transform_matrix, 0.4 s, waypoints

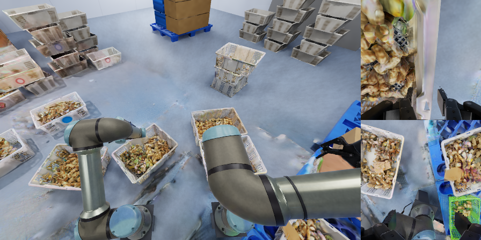R 111 -527 745, -6 19 -98, -94 -34 -1, 88. L 679 374 165, 25 -28 -93, 73 68 0, 40. Camera -41 8 1238, 63 -1 -78, -3 -100 -1
right matrix: 0.332 -0.941 -0.062 0.111 -0.922 -0.338 0.190 -0.527 -0.199 -0.006 -0.980 0.745; gripper: 0.088
left matrix: -0.635 0.730 0.253 0.679 0.675 0.683 -0.277 0.374 -0.375 -0.005 -0.927 0.165; gripper: 0.040

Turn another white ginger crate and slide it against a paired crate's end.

right matrix: 0.332 -0.941 -0.062 0.111 -0.922 -0.338 0.188 -0.527 -0.198 -0.006 -0.980 0.745; gripper: 0.087
left matrix: -0.635 0.730 0.254 0.686 0.676 0.684 -0.276 0.368 -0.375 -0.003 -0.927 0.144
